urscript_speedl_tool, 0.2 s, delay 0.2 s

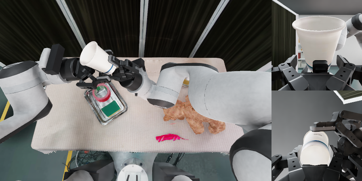R -97 380 236, -57 -82 1, -82 57 1, 58. L -86 394 240, 97 -25 -2, -3 0 -100, 85. Camera 846, -1 93 36, 100 1 0

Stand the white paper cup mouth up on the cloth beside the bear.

speedl(in_tool([0.000, 0.000, 0.000, 0.00, 0.00, 0.00]), a=5) # right
rq_move(82) # right
speedl(in_tool([0.000, 0.000, 0.000, 0.00, 0.00, 0.00]), a=5) # left
rq_move(0) # left
